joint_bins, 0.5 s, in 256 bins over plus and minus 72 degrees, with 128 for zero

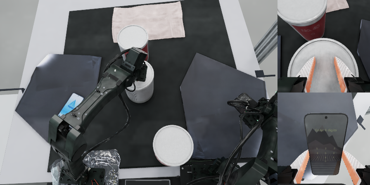R joints -37 74 50 -44 -8 -73, 238 -447 142, 37 -12 -92, 54 -78 32, 71. L joints -32 112 99 -42 -12 -19, 433 21 208, 58 -15 -80, -24 -97 1, 42. Camera 17 -33 957, 38 7 -92, -2 -100 -8

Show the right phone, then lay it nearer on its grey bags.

129 158 135 120 137 127 183 128 128 128 128 128 128 115
